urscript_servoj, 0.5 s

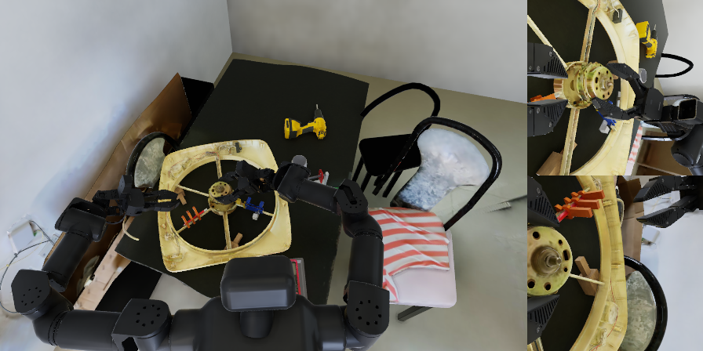R joints -84 -21 103 -71 -73 5 31, 559 155 135, 11 86 -50, 99 -12 2, 82. L joints -70 84 -76 -91 61 4 -60, 484 305 201, 31 -81 -50, -93 -36 -1, 27. Camera -105 -22 1185, 57 -1 -82, -4 -100 -2
servoj([-1.4734, -0.3729, 1.7972, -1.2327, -1.2810, 0.0935, 0.5346]) # right
rq_move(62) # right
servoj([-1.2235, 1.4584, -1.3303, -1.5850, 1.0651, 0.0750, -1.0467]) # left
rq_move(192) # left

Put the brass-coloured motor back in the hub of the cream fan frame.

servoj([-1.4478, -0.3608, 1.8065, -1.2066, -1.2672, 0.0725, 0.5384]) # right
rq_move(158) # right
rq_move(191) # left
